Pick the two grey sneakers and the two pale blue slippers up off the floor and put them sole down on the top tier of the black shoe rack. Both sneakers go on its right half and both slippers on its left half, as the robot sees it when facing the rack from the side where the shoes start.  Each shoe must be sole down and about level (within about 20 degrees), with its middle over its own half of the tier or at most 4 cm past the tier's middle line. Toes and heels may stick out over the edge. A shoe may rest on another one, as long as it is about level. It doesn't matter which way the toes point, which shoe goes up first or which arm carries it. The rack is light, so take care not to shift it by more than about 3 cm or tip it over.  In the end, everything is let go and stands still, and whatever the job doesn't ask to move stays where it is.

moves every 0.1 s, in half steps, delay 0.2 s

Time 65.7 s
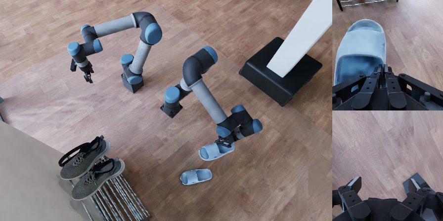C563 R364786462504600500492500600085 L581813344437577490472490595003

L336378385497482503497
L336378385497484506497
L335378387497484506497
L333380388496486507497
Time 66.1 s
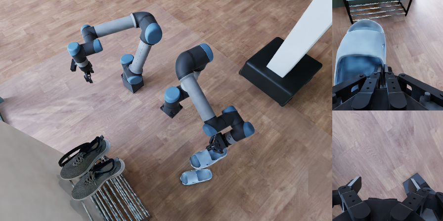C563 R364786462504600500492500600085 L561799329438577484465490593003

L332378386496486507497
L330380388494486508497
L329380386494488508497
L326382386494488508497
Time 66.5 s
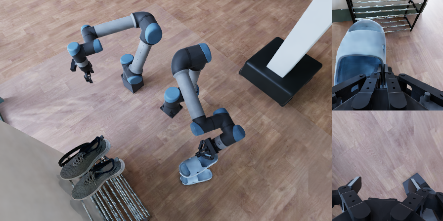C563 R364786462504600500492500600085 L542785316437575479459491591003

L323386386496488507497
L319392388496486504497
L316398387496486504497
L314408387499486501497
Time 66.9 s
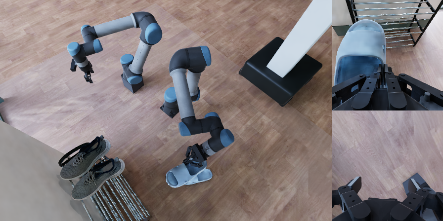C563 R364786462504600500492500600085 L521771302436573475455491589003

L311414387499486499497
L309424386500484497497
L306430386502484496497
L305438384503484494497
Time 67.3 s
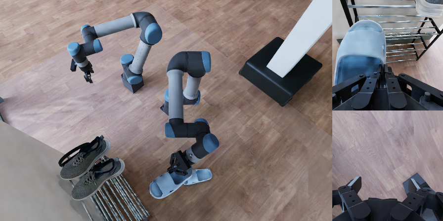C563 R364786462504600500492500600085 L499759289437572470450492586003

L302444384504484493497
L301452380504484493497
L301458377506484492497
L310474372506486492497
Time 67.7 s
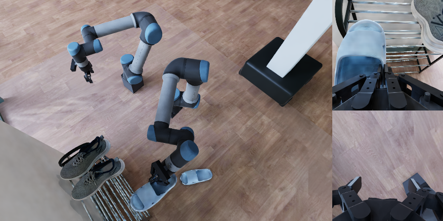C563 R364786462504600500492500600085 L476751276441574467444492582003

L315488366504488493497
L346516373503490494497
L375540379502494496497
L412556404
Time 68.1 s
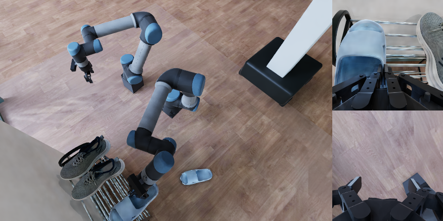C563 R364786462504600500492500600085 L453746261445576465439492579003

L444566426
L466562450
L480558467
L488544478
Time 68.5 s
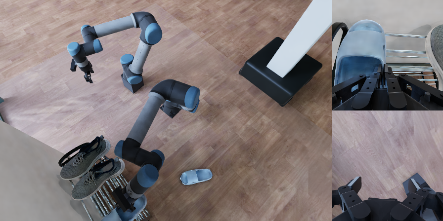C563 R364786462504600500492500600085 L441751249447577464437492578003

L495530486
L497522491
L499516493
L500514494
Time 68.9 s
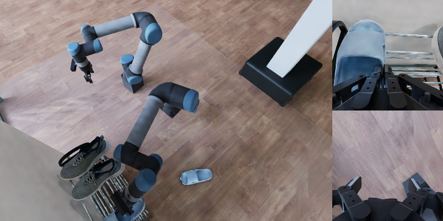C563 R364786462504600500492500600085 L439755247447577464437493578003

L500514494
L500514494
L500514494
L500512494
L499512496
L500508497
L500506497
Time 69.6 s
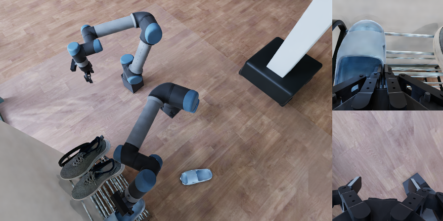C563 R364786462504600500492500600085 L439757246447577464437493578003

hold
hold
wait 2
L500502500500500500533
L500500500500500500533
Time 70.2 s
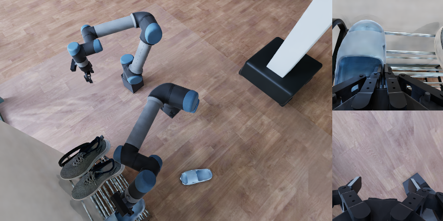C563 R364786462504600500492500600085 L439757246447577464437493578003

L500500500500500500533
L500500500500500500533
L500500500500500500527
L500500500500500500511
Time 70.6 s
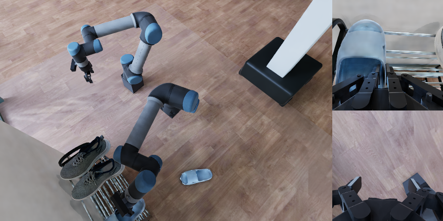C563 R364786462504600500492500600085 L439758246447577464437493578017

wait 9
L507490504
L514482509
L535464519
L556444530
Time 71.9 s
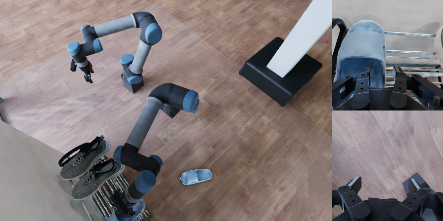C563 R364786462504600500492500600085 L439758246447577465437493578036

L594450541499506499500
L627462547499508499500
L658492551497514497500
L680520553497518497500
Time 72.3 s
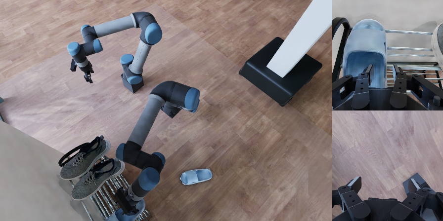C563 R364786462504600500492500600085 L444754248447577465438493578036

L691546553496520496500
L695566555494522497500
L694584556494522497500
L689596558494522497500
